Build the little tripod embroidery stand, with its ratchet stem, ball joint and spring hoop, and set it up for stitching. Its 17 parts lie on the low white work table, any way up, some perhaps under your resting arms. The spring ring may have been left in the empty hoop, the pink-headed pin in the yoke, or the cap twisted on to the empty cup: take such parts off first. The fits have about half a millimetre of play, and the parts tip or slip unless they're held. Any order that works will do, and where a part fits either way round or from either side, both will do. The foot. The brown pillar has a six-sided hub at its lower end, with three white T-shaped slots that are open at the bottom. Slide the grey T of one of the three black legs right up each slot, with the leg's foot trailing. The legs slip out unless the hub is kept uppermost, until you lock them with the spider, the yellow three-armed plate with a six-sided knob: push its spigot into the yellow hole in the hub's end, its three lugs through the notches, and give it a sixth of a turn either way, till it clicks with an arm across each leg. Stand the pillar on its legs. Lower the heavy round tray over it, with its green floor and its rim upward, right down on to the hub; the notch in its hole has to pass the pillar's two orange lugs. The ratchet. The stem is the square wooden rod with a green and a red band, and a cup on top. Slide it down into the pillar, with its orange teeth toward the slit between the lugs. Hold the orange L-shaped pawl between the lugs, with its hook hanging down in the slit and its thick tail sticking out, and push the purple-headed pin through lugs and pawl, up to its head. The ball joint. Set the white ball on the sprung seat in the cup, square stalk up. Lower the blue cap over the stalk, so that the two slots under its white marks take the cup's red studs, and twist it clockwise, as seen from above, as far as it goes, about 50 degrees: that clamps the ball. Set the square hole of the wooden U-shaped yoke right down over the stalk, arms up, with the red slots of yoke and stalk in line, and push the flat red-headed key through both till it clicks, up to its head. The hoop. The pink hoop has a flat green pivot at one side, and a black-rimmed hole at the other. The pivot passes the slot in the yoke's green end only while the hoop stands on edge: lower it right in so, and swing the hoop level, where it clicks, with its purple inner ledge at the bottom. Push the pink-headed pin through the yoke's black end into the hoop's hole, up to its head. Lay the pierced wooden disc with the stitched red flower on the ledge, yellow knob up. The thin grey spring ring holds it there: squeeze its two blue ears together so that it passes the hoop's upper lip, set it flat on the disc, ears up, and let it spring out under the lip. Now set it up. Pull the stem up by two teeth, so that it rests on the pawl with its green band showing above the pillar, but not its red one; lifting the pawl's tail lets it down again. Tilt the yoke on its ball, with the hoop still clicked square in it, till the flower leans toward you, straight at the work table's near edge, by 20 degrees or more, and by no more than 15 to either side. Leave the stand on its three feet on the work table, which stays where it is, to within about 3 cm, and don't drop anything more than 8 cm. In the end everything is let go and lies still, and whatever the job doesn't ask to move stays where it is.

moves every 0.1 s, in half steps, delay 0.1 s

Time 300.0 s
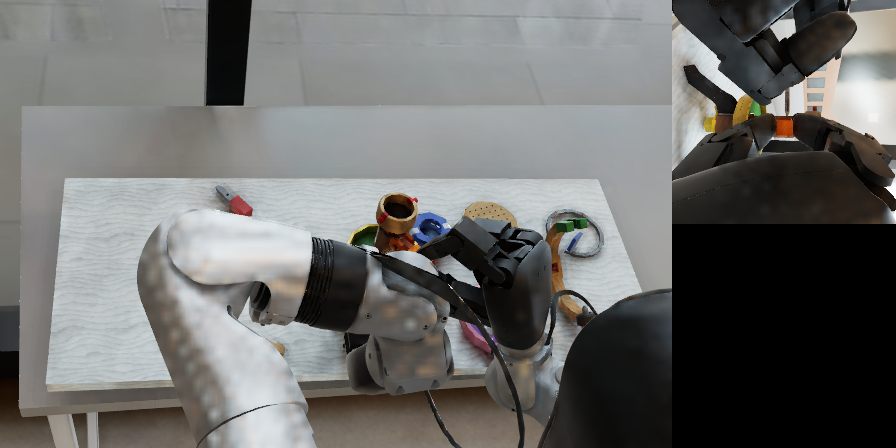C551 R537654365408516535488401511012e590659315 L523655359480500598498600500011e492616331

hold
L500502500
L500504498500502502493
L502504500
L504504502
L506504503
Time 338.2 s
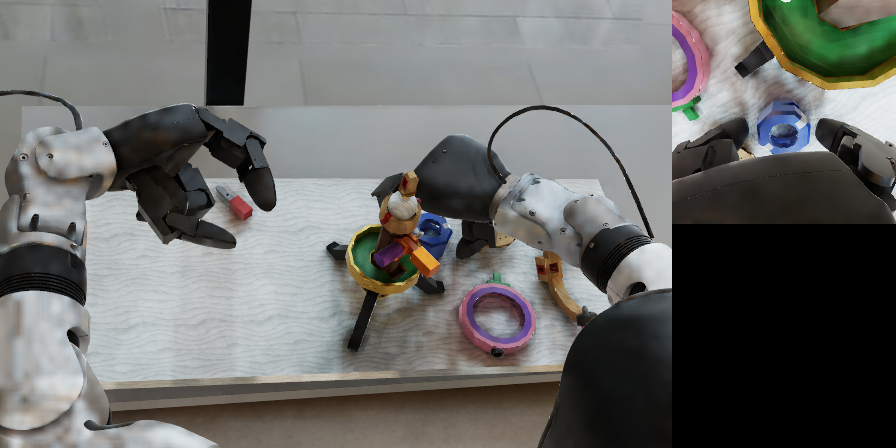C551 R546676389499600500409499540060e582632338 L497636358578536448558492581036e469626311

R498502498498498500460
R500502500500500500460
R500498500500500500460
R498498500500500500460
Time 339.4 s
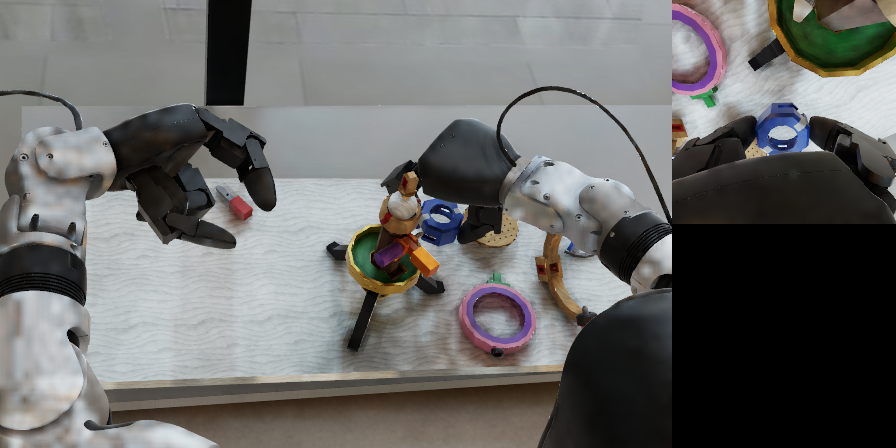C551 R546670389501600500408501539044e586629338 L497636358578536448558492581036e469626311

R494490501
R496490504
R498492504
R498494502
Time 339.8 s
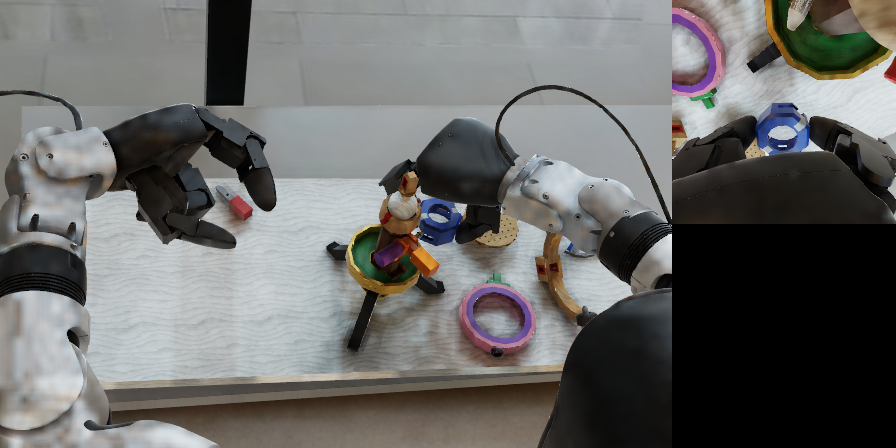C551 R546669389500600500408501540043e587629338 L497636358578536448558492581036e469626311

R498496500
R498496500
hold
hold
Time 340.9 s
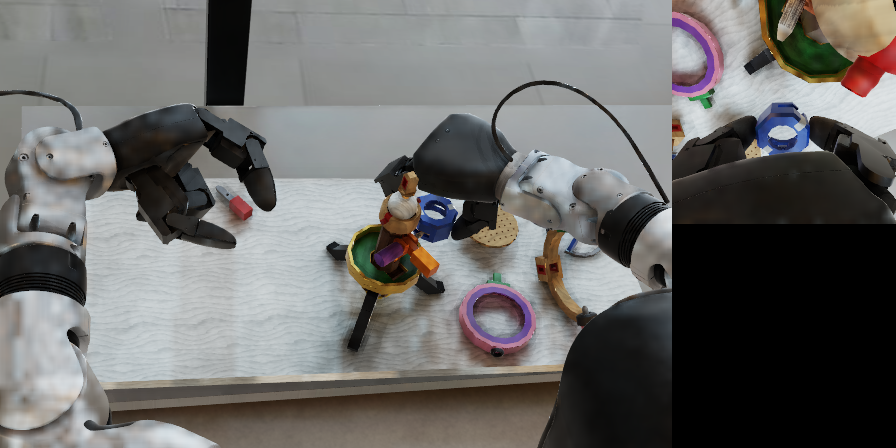C551 R546671388501600497408502539043e584622340 L497636358578536448558492581036e469626311

R499484512506502501490
R497482510508500503490
R495488506
R500494504
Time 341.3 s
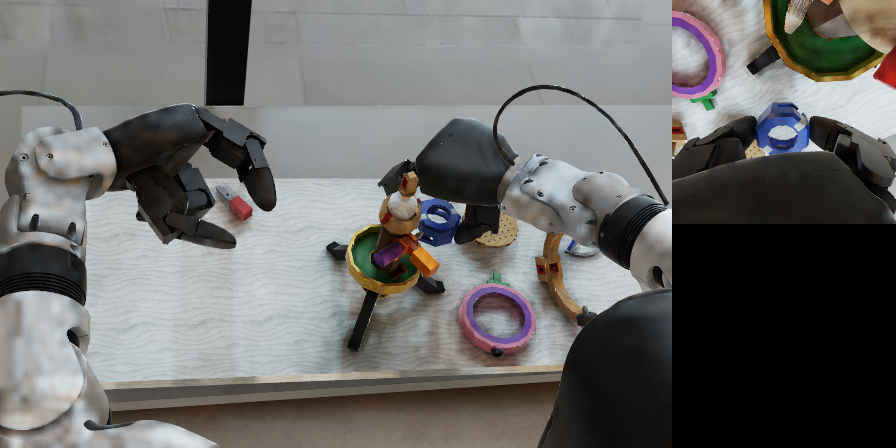C551 R545669388500600499408500539043e584622340 L497636358578536448558492581036e469626311

R500496504
R500496502
hold
hold
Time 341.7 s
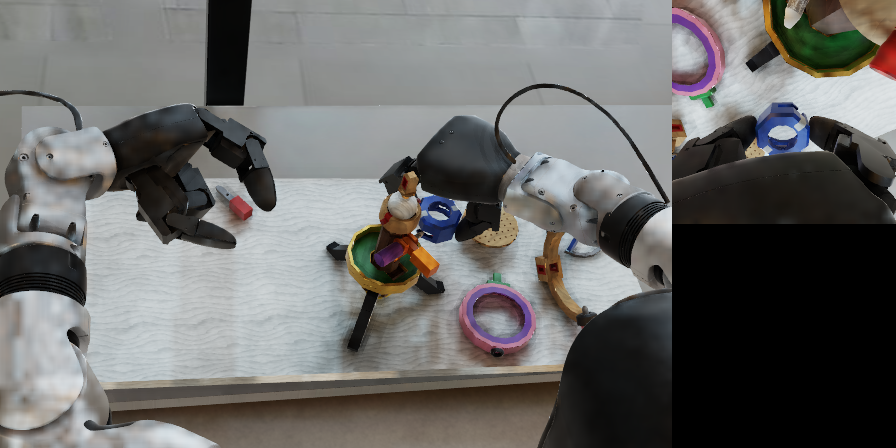C551 R545669389500600500408500539043e584622340 L497636358578536448558492581036e469626311

hold
hold
R508484497 L498496496507496509500
R517468493 L499492494516492518500
R526452484498496502490 L503498488522492526489
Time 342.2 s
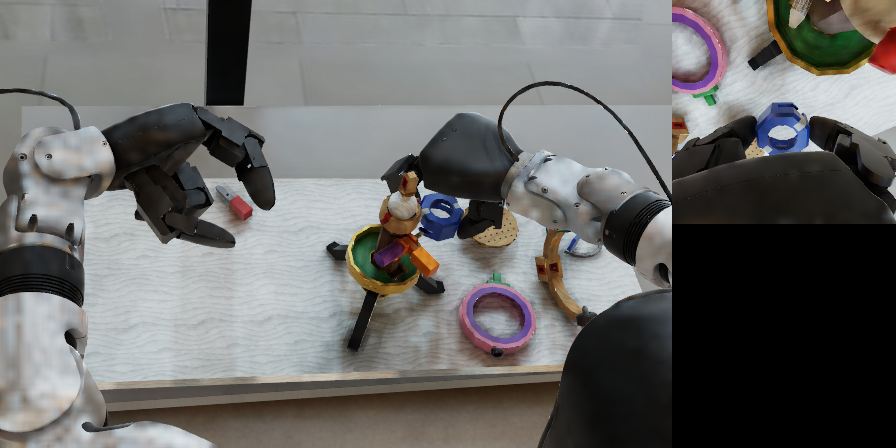C551 R547666389500600501408499540043e587619339 L497636357578541452556491583036e468625309

R528446474498492502490 L509502487524490528489
R520460476496492502490 L511502491518494522493
R517458471496490500490 L511504493518494520500
R523450470496490500490 L506506497518492522500
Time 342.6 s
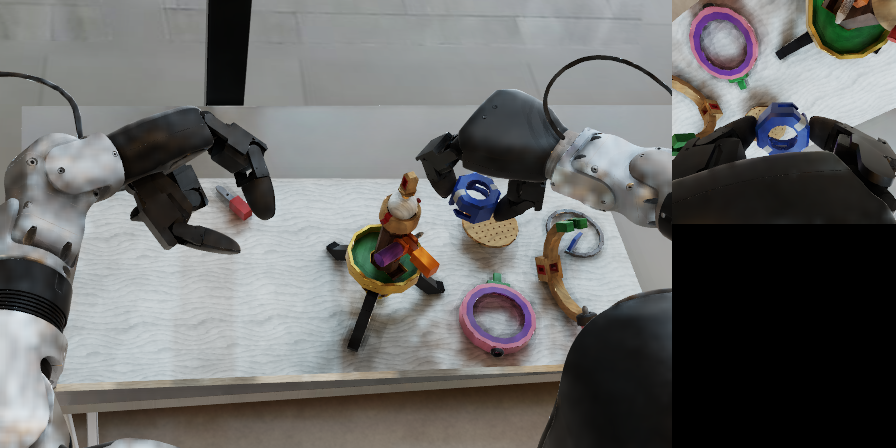C551 R553657386499600501407499537043e594611337 L498636355573556461553489584030e465621303

R527442470498490500490 L502508496518492524500
R519442466496486500490 L504510498518492524500
R515438465496486500490 L502512500518492524500
R513440469496486502490 L500512500518492524500
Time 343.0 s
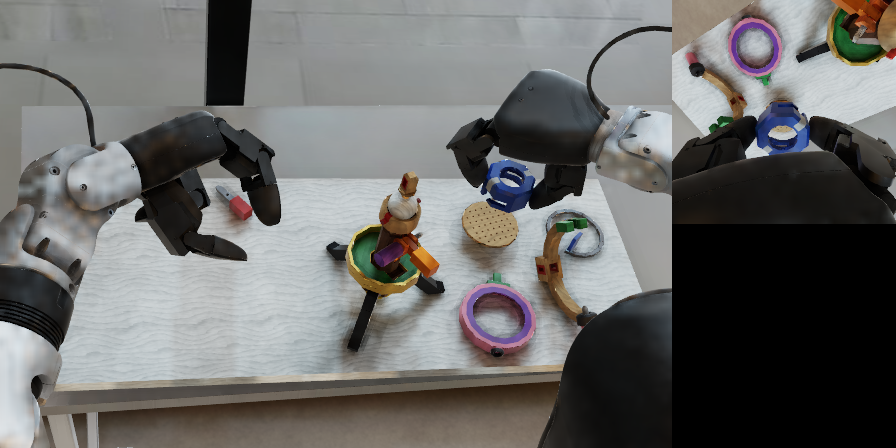C551 R559645382500600501405500533043e599605333 L499638355566570471551488585030e464618299

R502436474496484502490 L498514502518492524500
R496428478498480502490 L496516502518492526500
R493426483500482502490 L496514502518492524500
R475434488498480504490 L496516504518494526500
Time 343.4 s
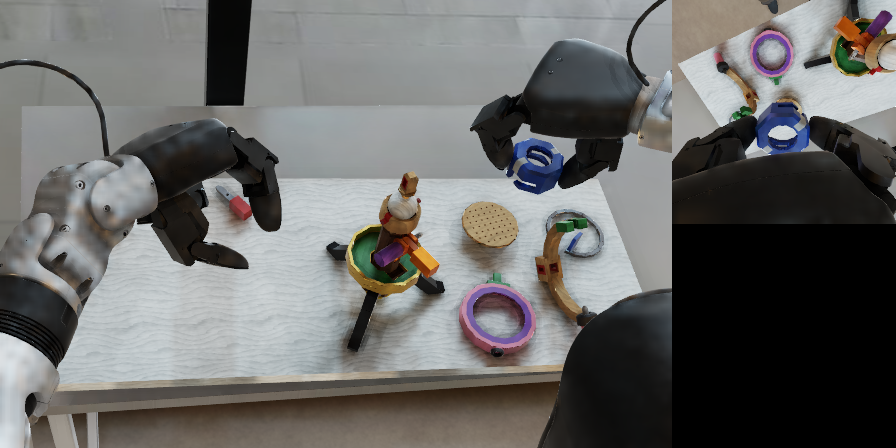C551 R560633378501600501403500523043e600600331 L499640355556581482549485586030e464616297

R453440490498478504490 L494516503518494526500
R447444491498480504490 L493516505518494526500
R441460489500482504490 L491514505518494526500
R429478485500484504490 L491516505520496528500
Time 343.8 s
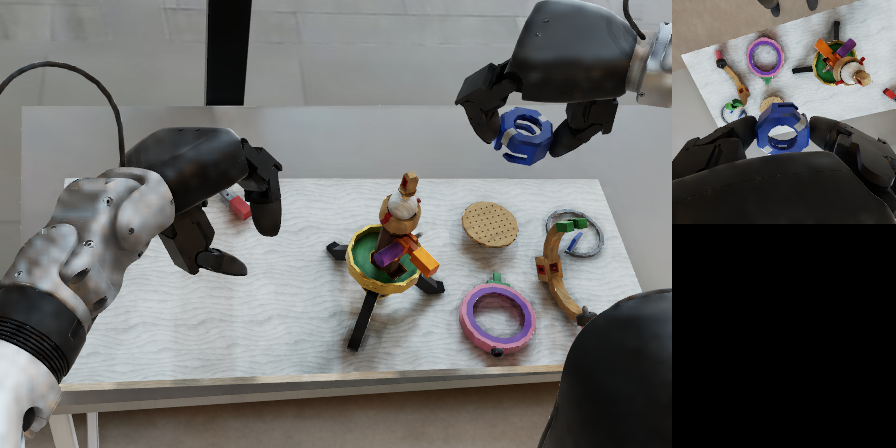C551 R551624377500600500401500511043e594598333 L499642355545589492549483585030e463614295

R429488483500486504490 L489514505518496526500
R432502480500490504490 L491514507520498526500
R430516476498492502490 L489514509522498528500
R440520476498492502490 L489512507520498526500
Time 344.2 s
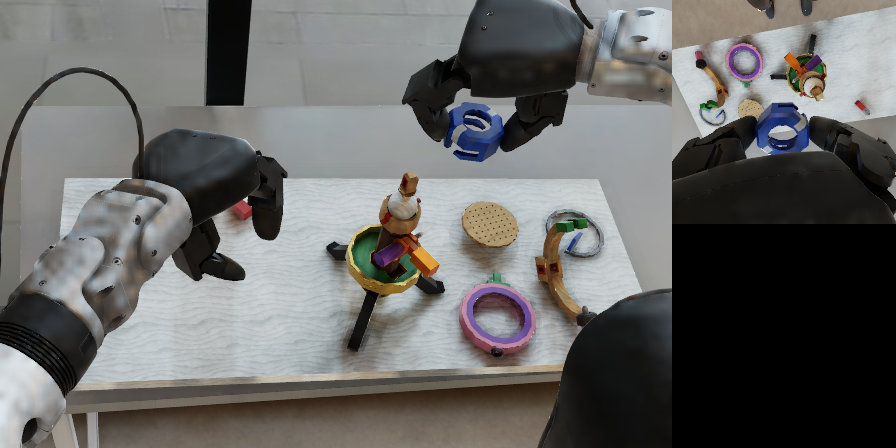C551 R538624373499600499400499503043e588597334 L498644356532595503551480583030e463613294

R457530486 L489512507522498528500
R468538495 L491512509525500530500
R480532498 L491514509529502535500
R494520501 L493512509531504537500
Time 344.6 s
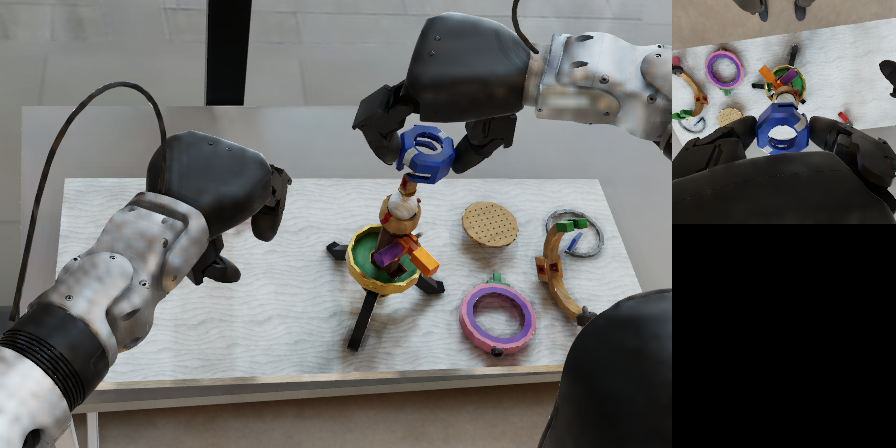C551 R531629371499600499400499501043e586597335 L498646357516597516556478580030e463613293

R500508502 L495510510531508537500
R500506500 L497508510531510535500
R500506500 L501510510531512533500
R500506500 L505510509531514533500
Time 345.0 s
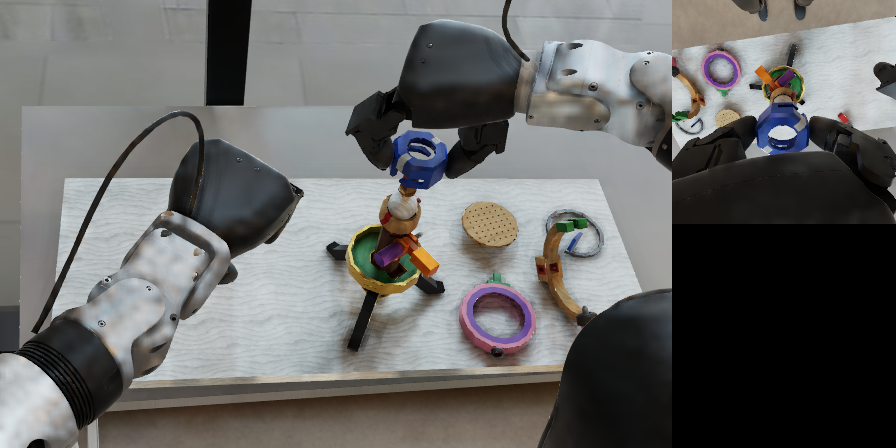C551 R531629371499600499400499501043e586598335 L498647358499595533565476572030e463614293

L509510507531516533500
L512508505531518531500
L516510503531522531500
L518510504529524529500
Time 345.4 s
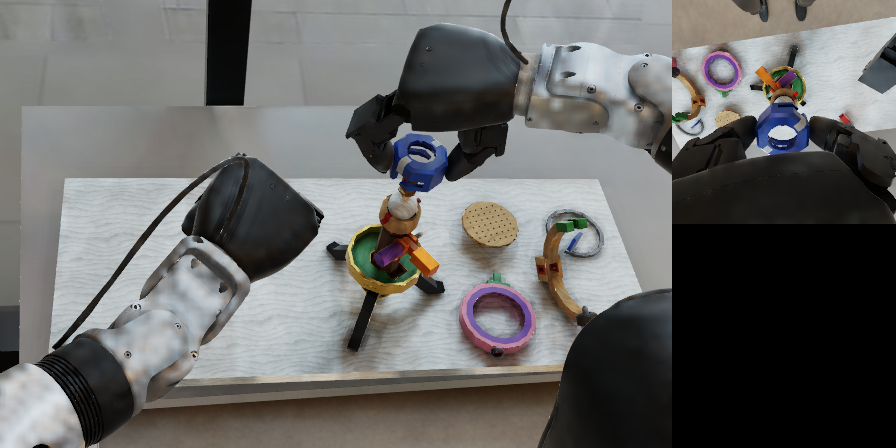C551 R531630371499600499400499501043e586598336 L500649359487586549577477560030e463617294

L522512500529526529500
L524512498528526527500
L529516495528528525500
L533518493526532524500
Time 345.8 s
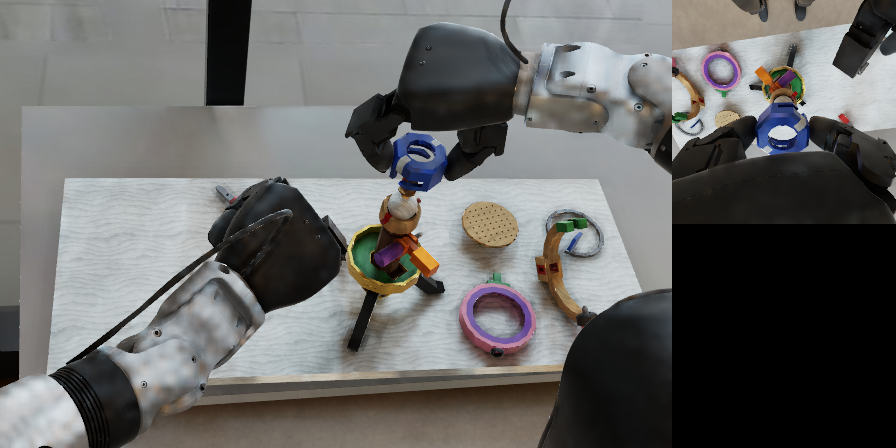C551 R531630371499600499400499501043e586598336 L505651359484575565588481544030e463620295

L533522491526534522500
L533524489524534522500
L536530485520536522500
L538532483520538520500
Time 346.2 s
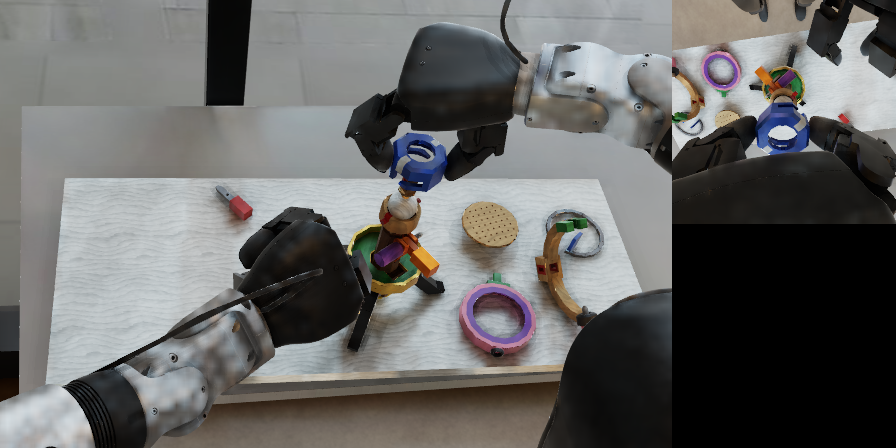C551 R531630371499600499400499501043e586598336 L511655357490563577597487523030e464624297

L540536482518540518500
L540540480516540518500
L538544479513542515500
L538550479511542513500
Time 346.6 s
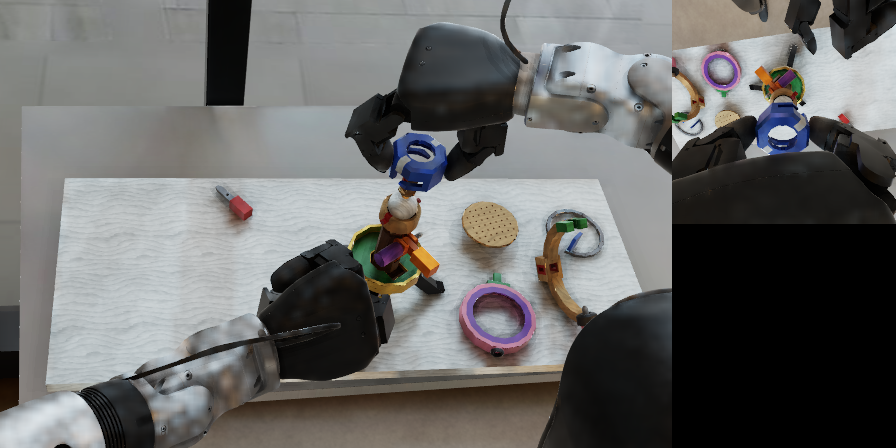C551 R531630371499600499400499501043e586598336 L517660355504554584600495498030e465628299

L534552485509540511500
L529546489507534509500
L523540492505528509500
L517528493503520506500
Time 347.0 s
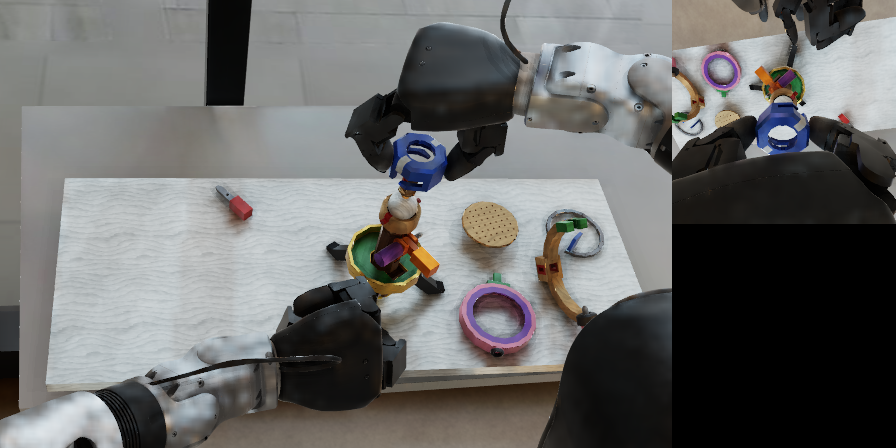C551 R531630371499600499400499501043e586598336 L523668353519550584598500478030e467633302

L512522501502514504500
L512518505500508502500
L511518507500506500500
L510516505500506500500
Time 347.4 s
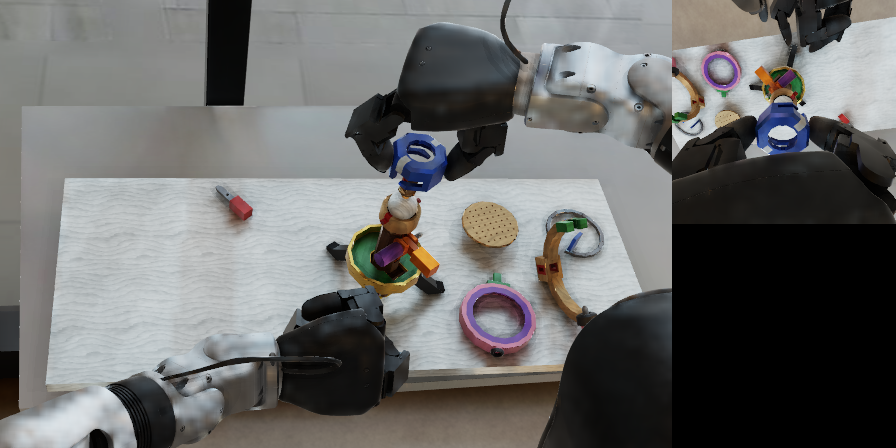C551 R531630371499600499400499501043e586598336 L524671355523550584596502473030e469635305

L510514505500506502500e508500519
L509514507500506502500e508498521
L510514505
L506512499
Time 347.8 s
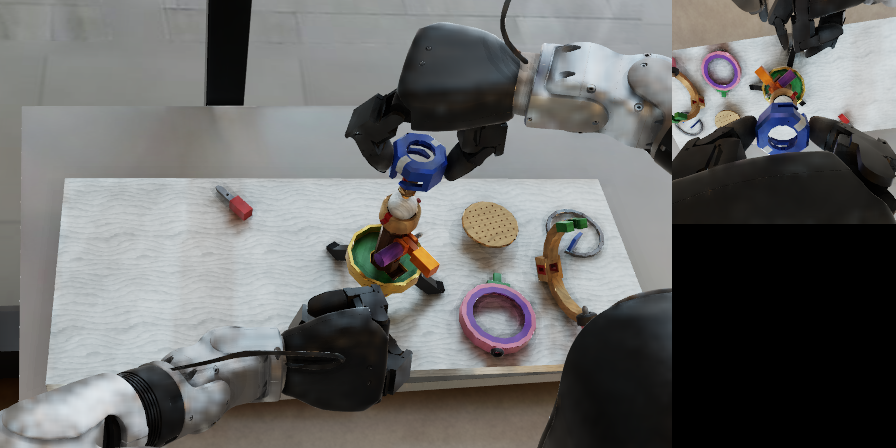C551 R531630371499600499400499501043e586598336 L525673356524549583595504470030e470635307

L504504496
L504500496
L504500496
L504500496
L504500496
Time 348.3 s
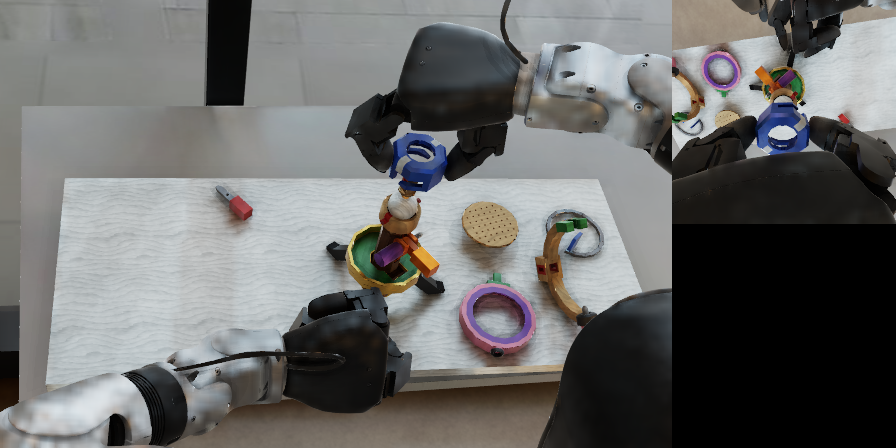C551 R531630371499600499400499501043e586598336 L525674356525550583595503470030e470636308

L504500498
hold
hold
hold
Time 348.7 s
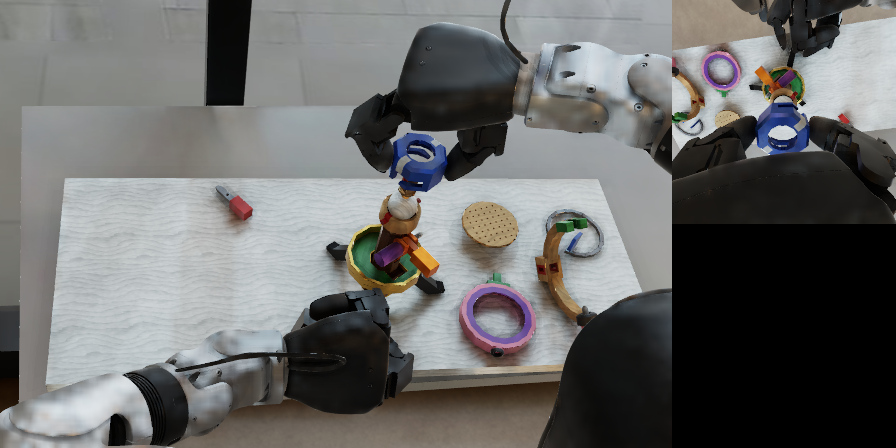C551 R531630371499600499400499501043e586598336 L526673356525550583595503469030e471636308

hold
L501504508
L505508514
L502512520
L499508514
L497508514
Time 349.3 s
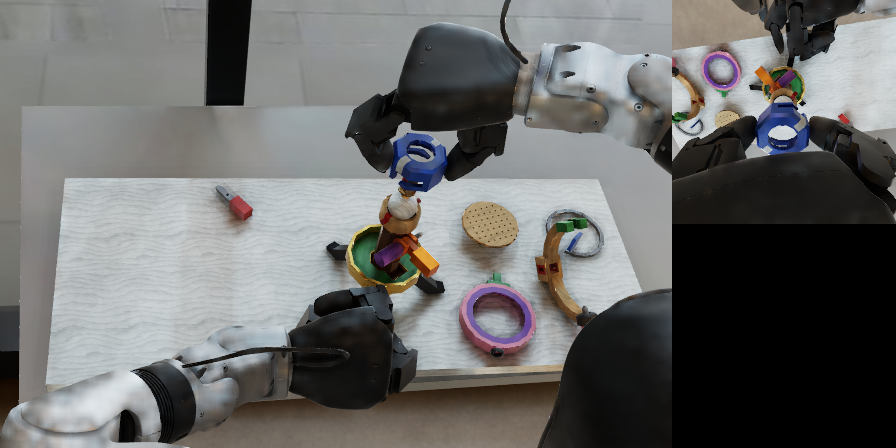C551 R531630371499600499400499501043e586598336 L527675358526550583595502469030e472637309

L501506514
L501506514
L499506512
L499506510
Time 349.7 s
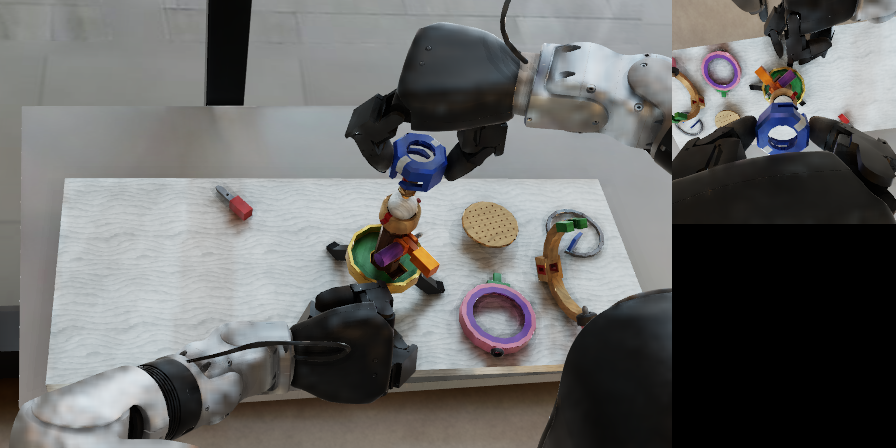C551 R531630371499600499400499501043e586598336 L527676360526550583595502469030e473638311

L499504510
L499502510e505494512
L499502506e503492510
hold
